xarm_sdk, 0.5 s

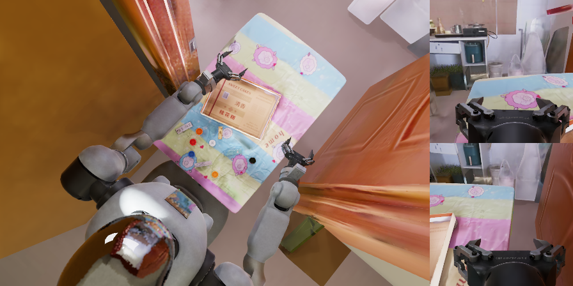R 545 -215 95, 80 13 -58, 15 -99 -2, 102. L 660 224 89, 95 -14 -29, -15 -99 -1, 102. Camera 200 -11 1329, 8 6 -99, 65 -76 1
right.set_servo_cartesian([545.2, -215.3, 95.0, -178.1, -54.3, 7.1])
right.set_gripper_position(850)
left.set_servo_cartesian([660.3, 223.9, 88.6, -178.1, -73.4, -10.6])
left.set_gripper_position(850)

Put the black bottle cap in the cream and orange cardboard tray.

left.set_servo_cartesian([675.0, 222.4, 219.4, -111.9, -86.9, -75.6])
